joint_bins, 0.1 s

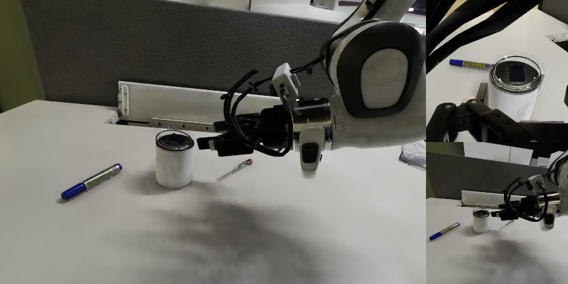R joints -22 39 21 -134 101 123 7, 486 202 130, 35 88 -33, 93 -37 1, 87. Camera 100 223 311, 89 -8 -45, -4 -99 11

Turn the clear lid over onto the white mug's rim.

129 128 127 128 128 127 128 255
